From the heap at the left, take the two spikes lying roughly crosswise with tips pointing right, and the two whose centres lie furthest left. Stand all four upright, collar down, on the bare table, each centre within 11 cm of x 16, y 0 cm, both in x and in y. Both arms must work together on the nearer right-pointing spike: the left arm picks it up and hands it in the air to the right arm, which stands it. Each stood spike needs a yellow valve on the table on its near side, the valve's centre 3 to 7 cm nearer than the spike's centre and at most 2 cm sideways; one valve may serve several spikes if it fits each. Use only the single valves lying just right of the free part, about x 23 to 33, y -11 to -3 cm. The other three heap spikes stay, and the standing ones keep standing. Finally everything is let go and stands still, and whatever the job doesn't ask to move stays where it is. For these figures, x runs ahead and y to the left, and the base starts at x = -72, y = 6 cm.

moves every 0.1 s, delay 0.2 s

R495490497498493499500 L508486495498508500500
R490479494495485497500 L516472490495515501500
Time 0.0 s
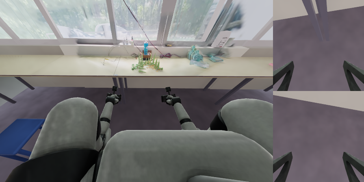C546 R582659381510567573598482503089e576604265 L444657382487566574598520500089e454603265

R490472493494482496500 L518463489495519501500
R492471494494482496500 L517465488495519501500
R491472494495482496500 L517465487494519501500
R491472493495482497500 L519464488494519501500
R491473492494482497500 L519463489495520501500
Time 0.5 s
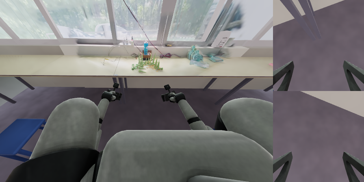C546 R576648378494574567592479532089e588598264 L452642377506573568593520470089e442598262

R491472492494482496500 L519464488495520501500
R490471493494482496500 L518464487494519502500
R490471493494482496500 L519463487494519502500
R492471493494482496500 L519462488495519501500
R492471493494482496500 L518463487495519501500
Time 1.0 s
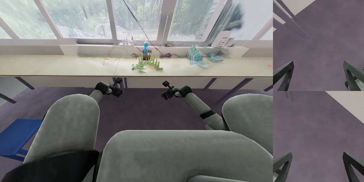C546 R570635374478581554576479562089e602585267 L462624371526580554577517439089e427584265

R492470493495482496500 L518464486494519501500
R490469493495482496500 L519463487494520501500
R491470493495482496500 L519461488495520501500
R492469494495482496500 L520461488495520501500
R492469494495482496500 L521461487495520501500
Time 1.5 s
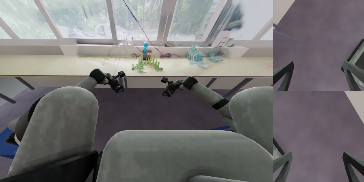C546 R564622369468588536550484585089e610568272 L470606365539585534553510416089e418565270

R492469494495482496500 L519461488496519501500
R493471494495483496500 L516461489496518501500
R493471494495483496500 L516463489495519502500
R493473494496484496500 L510477494498512501500
R495477496497487497500 L503490500501504501500
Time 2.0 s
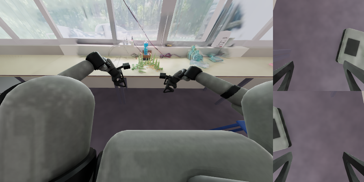C546 R558609364464592515519491598089e612555277 L480588358546588510522500402089e417550275

R496482496497489497500 L502501499e500496500
R499490497497494498500 L502502498
R497491498498495499500
R496492497498495499500
R496491497498494499500
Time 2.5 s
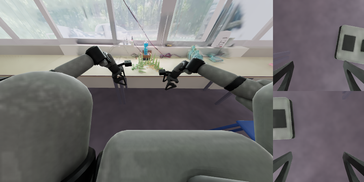C546 R557601363467594505503496600089e612548279 L481586357545589509518501402089e417546276

R496491498498495499500
R497492499499495499500
R496492498499495499500e498487504
R497492497498495499500e498485504
R498492499
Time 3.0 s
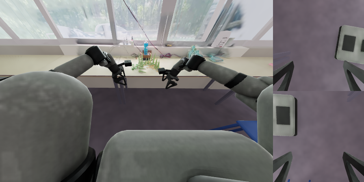C546 R555598361468595499493499600089e611546280 L481586357546589509518501402089e417546276

R500494501
hold
hold
hold
hold
